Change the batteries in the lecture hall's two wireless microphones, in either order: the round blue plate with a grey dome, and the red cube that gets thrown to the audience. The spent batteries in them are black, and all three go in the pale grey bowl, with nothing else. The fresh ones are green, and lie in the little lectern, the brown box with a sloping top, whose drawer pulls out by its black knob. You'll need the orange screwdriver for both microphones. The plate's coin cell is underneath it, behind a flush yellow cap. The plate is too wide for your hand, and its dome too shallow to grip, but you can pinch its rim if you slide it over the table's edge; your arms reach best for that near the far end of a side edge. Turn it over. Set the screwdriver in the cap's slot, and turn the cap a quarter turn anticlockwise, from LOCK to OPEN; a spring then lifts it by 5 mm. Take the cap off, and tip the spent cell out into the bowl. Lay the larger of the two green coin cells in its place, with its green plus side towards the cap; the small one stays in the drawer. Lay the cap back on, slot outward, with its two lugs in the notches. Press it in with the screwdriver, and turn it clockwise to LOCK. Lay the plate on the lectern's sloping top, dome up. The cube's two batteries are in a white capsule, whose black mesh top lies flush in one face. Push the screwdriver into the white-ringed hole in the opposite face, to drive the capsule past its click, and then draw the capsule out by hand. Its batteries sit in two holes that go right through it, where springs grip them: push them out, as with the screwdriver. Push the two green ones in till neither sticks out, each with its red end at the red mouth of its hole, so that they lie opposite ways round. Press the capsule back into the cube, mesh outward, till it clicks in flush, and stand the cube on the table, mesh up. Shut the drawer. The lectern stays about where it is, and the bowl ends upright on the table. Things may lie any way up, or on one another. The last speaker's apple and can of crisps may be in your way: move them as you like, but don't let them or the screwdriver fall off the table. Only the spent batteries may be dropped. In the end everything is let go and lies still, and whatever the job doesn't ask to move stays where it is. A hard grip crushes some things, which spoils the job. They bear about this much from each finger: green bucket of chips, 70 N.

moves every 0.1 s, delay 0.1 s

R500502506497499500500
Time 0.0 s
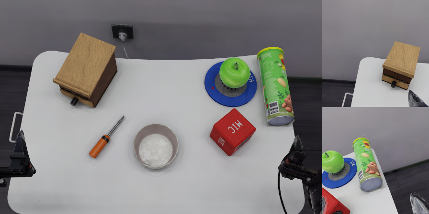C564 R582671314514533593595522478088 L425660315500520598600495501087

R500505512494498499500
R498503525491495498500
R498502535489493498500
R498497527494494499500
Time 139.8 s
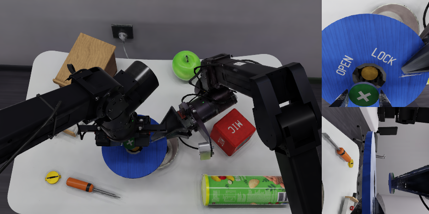C564 R498685321416515448485401495008 L488681318512599504599489496029

L503508501
L503509500
L502509499
L501510499
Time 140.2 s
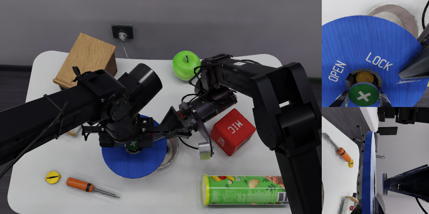C564 R498685321416515448485401495008 L489683318512599504599488496029

L500509500
L500507500
L500506500
L499505499
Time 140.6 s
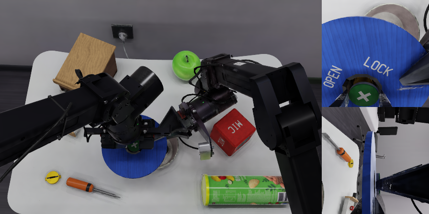C564 R498685321416515448485401495008 L490685318512599504599488496029

L499504499
L499503499
L499503499
L499503499500499501514
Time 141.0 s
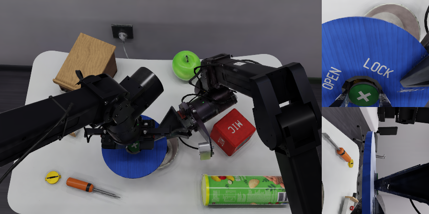C564 R498685321416515448485401495008 L490685318512599504599488496029

L499502499500499501511
L499502499500500501507
L497502500
L497502500
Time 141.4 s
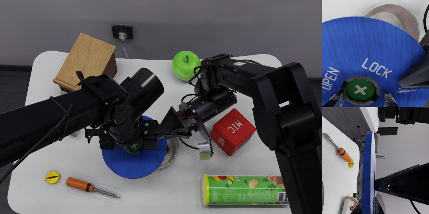C564 R498686321416516447485401495008 L490686318512599505599488496039

L498501500
hold
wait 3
L498492500
L496484499
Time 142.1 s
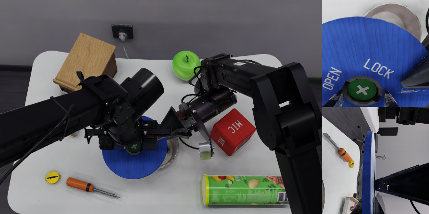C564 R498686321416516447484401495008 L489686318511599504599489496039

L494477498500506500500
L492474499501512500500
L489481498501518500500
L488488497501521500500
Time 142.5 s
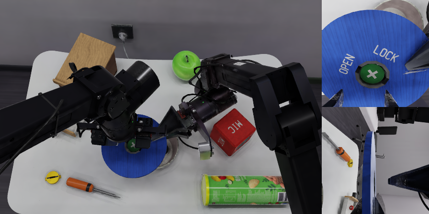C564 R498685321416515448485401495008 L486680317509600503599492488039

L488491497501523500500
L488491496501523500500
L480494495501523500505
L473496494501523500505
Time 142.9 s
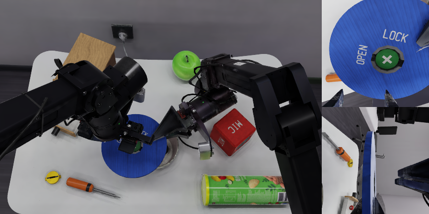C564 R498685321416515448485401495008 L479677316506600501592494462041

L468499494501521500500
L468501494501520499500
L471502495501517499500
L472501497502517499500
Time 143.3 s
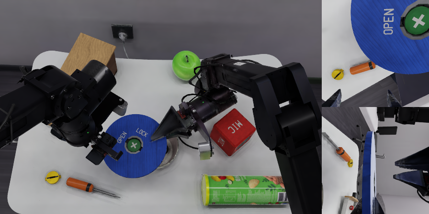C564 R498685321416515448485401495008 L466678312504600499581496441044

L470502497502517499500
L472502497502516499500
L472506497502518499500
L471510497502521499500
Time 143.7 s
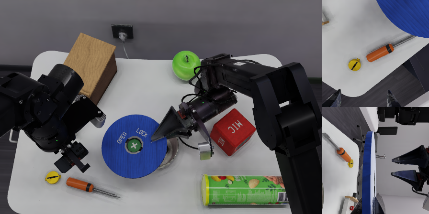C564 R498685321416515448485401495008 L453680310502600498568497427044

L481508498502516499500
L488515501502517499500
L490524501502520499500
L488531501502523500500
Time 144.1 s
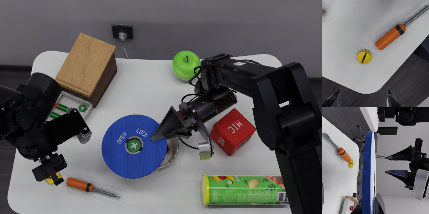C564 R498685321416515448485401495008 L444686307500600497552498414044

L490530502503522499500
L496519504503515499500
L499516505503512499500
L499517504502510498500
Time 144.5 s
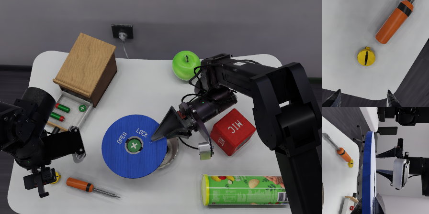C564 R498685321416515448485401495008 L439697307498600498530499405044

L498517502502509498500
L499513503502508498500
L501509504502506499500
L502508504502504499500
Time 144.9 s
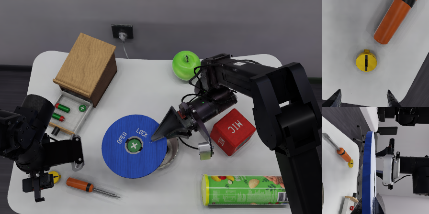C564 R498685321416515448485401495008 L437702306498600499522499402044

L502507503501503498500
L503507502501502498500
L503507502
L503507502
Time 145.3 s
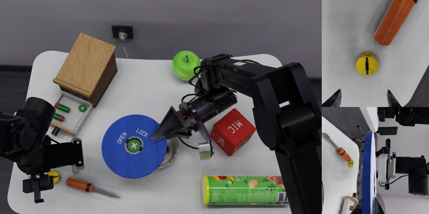C564 R498685321416515448485401495008 L437705306497600499519500402044

L504505503
L504502503
L504500502
L503500501
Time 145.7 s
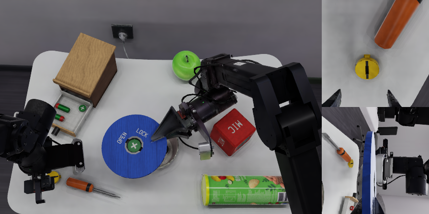C564 R498685321416515448485401495008 L437707306497600499519500402044

L503500502
L504500502
L503499501
hold
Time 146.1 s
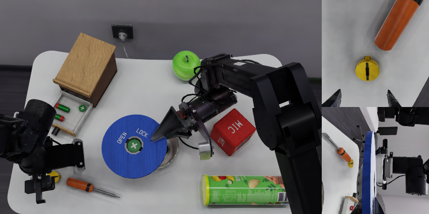C564 R498685321416515448485401495008 L437707307498600500519500402044

hold
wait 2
L500503500
L500506500
L501512499
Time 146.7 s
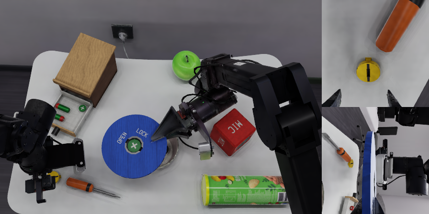C564 R498685321416515448485401495008 L437708307499600500519501402044

L501514498
L500512499
L501510499
L500510499
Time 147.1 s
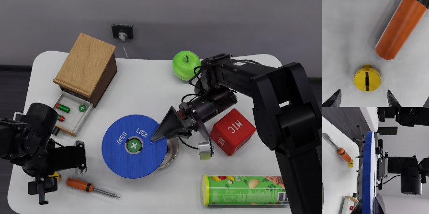C564 R498685321416515448485401495008 L437712307499600500519500402044

L500510499
L500509499
L500506499
L500506498
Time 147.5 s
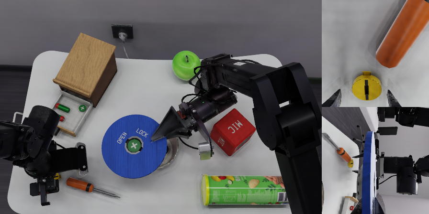C564 R498685321416515448485401495008 L438715307499600500519501402044

L500507498
L500505498
L500503498
L500502498
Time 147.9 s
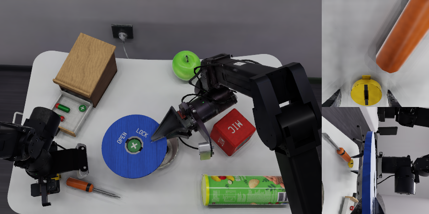C564 R498685321416515448485401495008 L438716307499600501519501402044

L500502498
L500502498
L500502498
L500501498
hold
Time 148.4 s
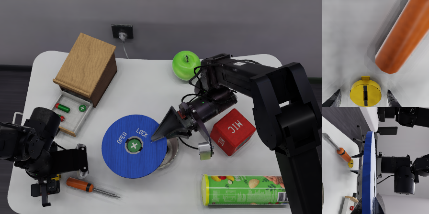C564 R498685321416515448485401495008 L438716307499600500519500402044

hold
L500500500500500500479
L500500500500500500479
L500500500500500500489
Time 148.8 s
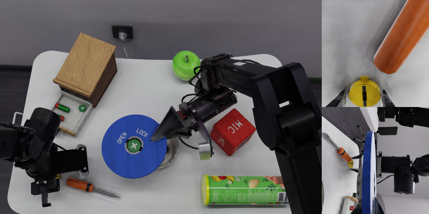C564 R498685321416515448485401495008 L438716307499600500518500402030

L500500500500500500493
L500500500500500500493
L500500500500500500493
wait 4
L500491500
L501482500
L509466503500506499490
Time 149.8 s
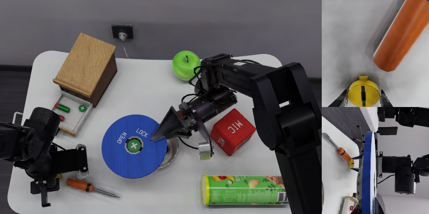C564 R498685321416515448485401495008 L438715307499600500518500402030

L516456504501510498490
L524451504501516498490
L528452502500519498490
L533455502500520498490
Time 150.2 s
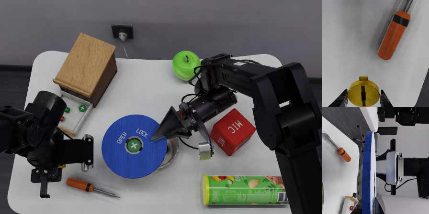C564 R498685321416515448485401495008 L445698310502600503504503400030

L535458502501520498490
L540463503501520498490
L544466504502520497490
L541476504502518498490
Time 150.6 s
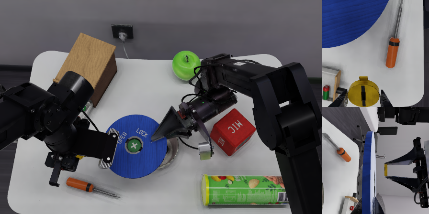C564 R498685321416515448485401495008 L463681313507600505474506404030

L536483504502515498490
L531487505501512499490
L520490504501508499490
L517494504501507499490
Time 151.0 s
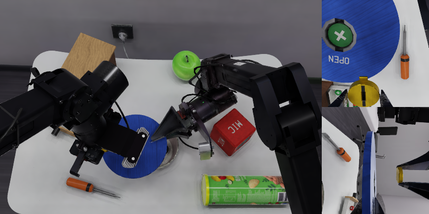C564 R498685321416515448485401495008 L474676314510599505460509409030

L517496505501507499490
L519497505502507498490
L515497504502506498490
L513497504501505499490
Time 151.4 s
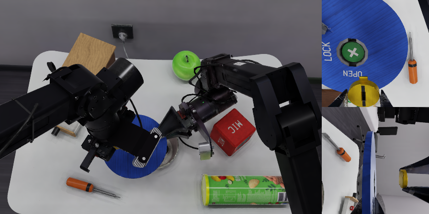C564 R498685321416515448485401495008 L481676316511599505452510413030

L511497504501504499490
L507500502501503499490
L505503502
L505505503
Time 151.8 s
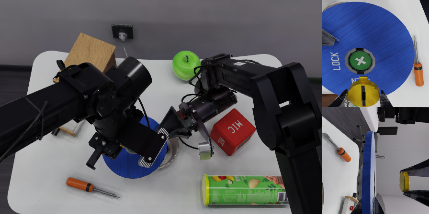C564 R498685321416515448485401495008 L483676317512599506449511414030

L505506502
L504504501501502499490
L503501501
L502499501
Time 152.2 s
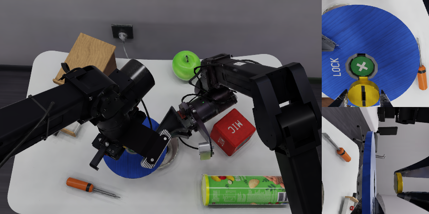C564 R498685321416515448485401495008 L484678317512599506448511415030

L502498501
L501498501
L501498501
L501498501
L501499501
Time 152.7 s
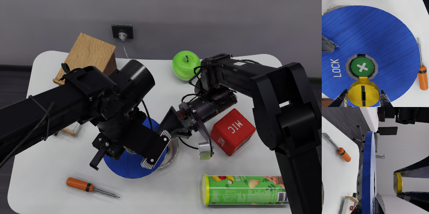C564 R498685321416515448485401495008 L485678317512599506448511415030

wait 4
L501501500
L503503501
L506507501
L508511500500499501490
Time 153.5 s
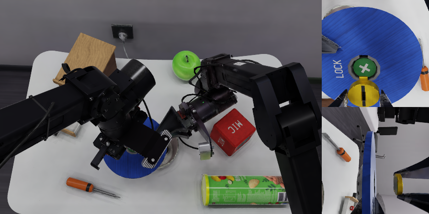C564 R498685321416515448485401495008 L486679318513599506448512416030

L505509500
L503509501
L501510501
L501510500
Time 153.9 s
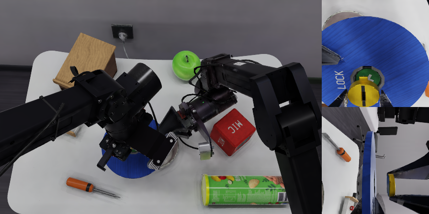C564 R498685321416515448485401495008 L488681318513599507447513416030

L500510500
L500510501
L499510501
L499508500
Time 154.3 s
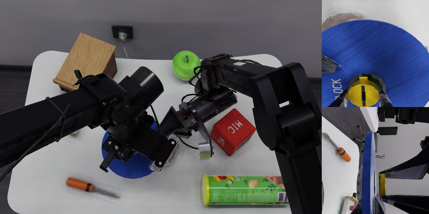C564 R498685321416515448485401495008 L489684318513599506447513416030

L498507500
L498505500
L498504500
L498504500
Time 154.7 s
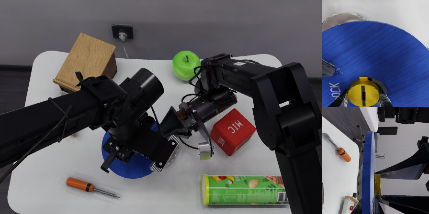C564 R498685321416515448485401495008 L489685318513599507448513416030

L498504500
L497503500500500502514
L497503500500500502514
L498502500500500502509
hold
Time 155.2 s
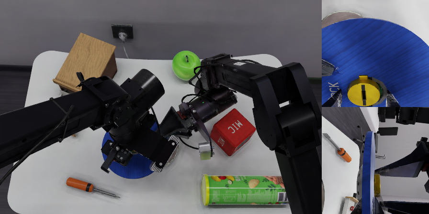C564 R498686321417516447484401495008 L489686318512599507448512416043

hold
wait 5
L499498499
L499495499
L500496500
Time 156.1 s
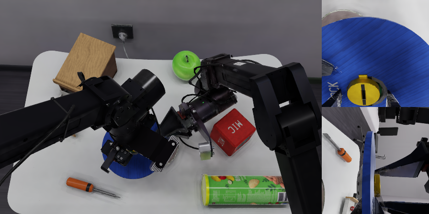C564 R498686321416516447485401495008 L488686318511599507447512416043

L501497500
L502497501
L502498501
L503498501500500498480
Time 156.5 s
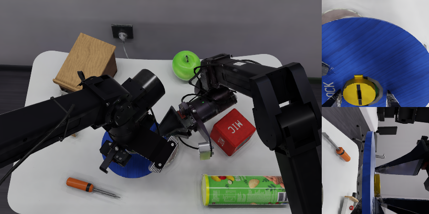C564 R498685321416515448485401495008 L488686317510599506447510416043

L503498501500500498480
L502498501500500498489
L502498501500500499493
L501498501500500499493
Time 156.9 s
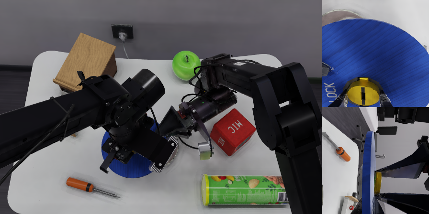C564 R498685321416515448485401495008 L488685317511599506447511416030

L501499501500500499493
hold
hold
hold
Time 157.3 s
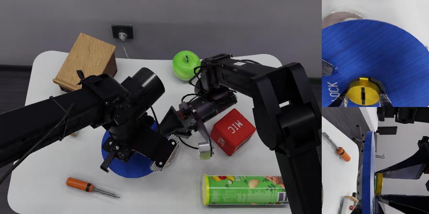C564 R498685321416515448485401495008 L488685318512599506448511416030

hold
L500499500
L499498500
L498497500502499503490
L497497500504499506490
L497499500505499508490
L496500500505499508490
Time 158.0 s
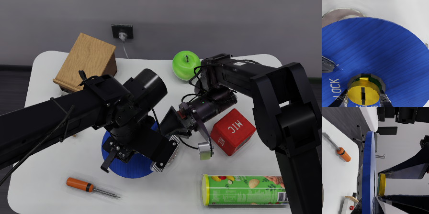C564 R498685321416515448485401495008 L488684318508599509447512416030

L496502501503499506490
L497504500501499504490
L498503500
L499502500
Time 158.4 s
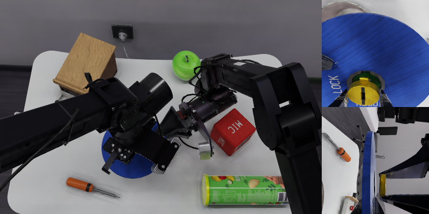C564 R498685321416515448485401495008 L488684318503599512447512416030

L499502500
L499503500
L499502499
hold
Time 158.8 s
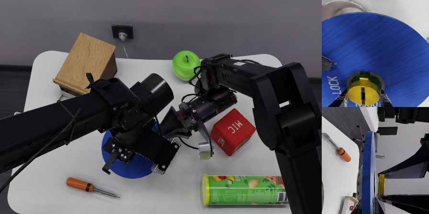C564 R498685321416515448485401495008 L487684318502599512447512416030

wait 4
L500501500
L500503500
L500504500
L501504501
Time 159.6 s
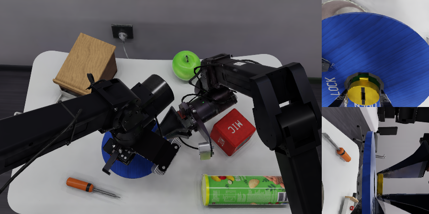C564 R498685321416515448485401495008 L487685318501599512447511416030

L501504501
L501503501
L501502501
L501502501
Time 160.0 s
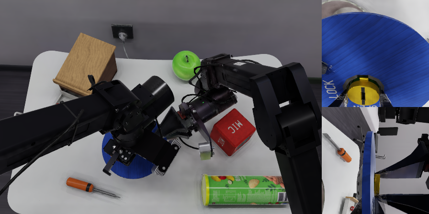C564 R498686321417516447484401495008 L487686318501599512447511416030

hold
hold
hold
L500501501500500500514
L500501501500500500514
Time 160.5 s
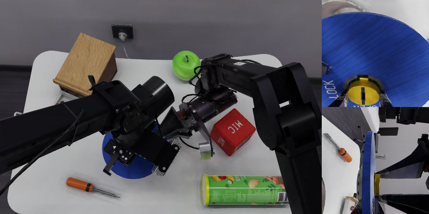C564 R499686321417516447484401495008 L487686318501599512447511416032

L500500501500500500509
R498499498 L501500502
R498499498 L501500502
R498499499 L502500502
R498498499 L502500502
R498498499 L501499503
R498498499 L502499503
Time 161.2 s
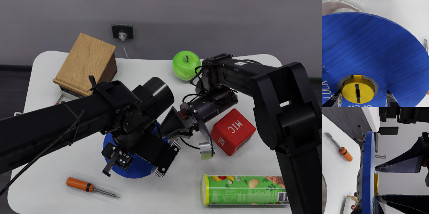C564 R499686322416516448484401495008 L487687317501599511447509416042

R499498500 L502499503
R499498500 L503499503
R499498500 L503499503
L503499504
L503499504
L503497503
L503496504
L502491504
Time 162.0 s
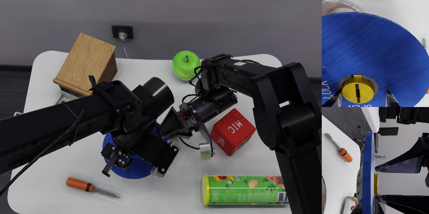C564 R499686321417516447484401495008 L487687317500600510447509416042

L501486503
L498480501501500496500
R502503500 L496474500500499494500
R505506501502499498492 L488481493494498489500
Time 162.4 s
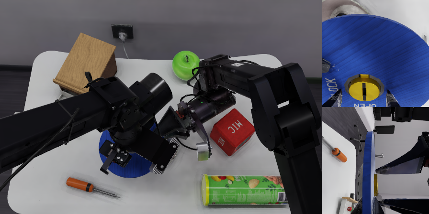C564 R497684321416513448486401498008 L486682318502599512448511415042

R506506502502499498492 L480492487490498486500
R505506501502499498492 L476499485488498484500
R503504501 L479499486488499482500
R501503499 L481497486488499481500
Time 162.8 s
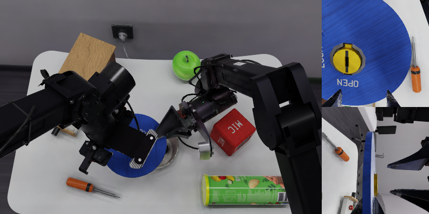C564 R498685321416515448485401496008 L478680315520598503455511411042

L481496485489499480500
L481495485489499480500
L481494484488499480500
L481498484488499480500
